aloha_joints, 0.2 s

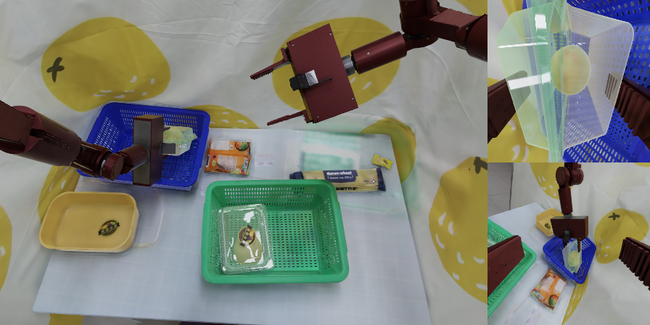R joints 40 97 -75 -63 62 -74 36, 516 -38 395, -17 89 -42, 77 38 52, 91. L joints 141 -99 -89 -107 9 23 -104, 571 231 142, 70 -5 -71, -71 5 -70, 68. Camera 64 -19 890, 52 3 -86, 6 -100 0
[2.455, -1.721, -1.547, -1.874, 0.159, 0.405, -1.819, 0.74, 0.691, 1.692, -1.306, -1.105, 1.077, -1.286, 0.637, 0.99]

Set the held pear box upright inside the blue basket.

[2.503, -1.739, -1.536, -1.863, 0.144, 0.434, -1.833, 0.30, 0.691, 1.692, -1.306, -1.105, 1.077, -1.286, 0.637, 1.00]
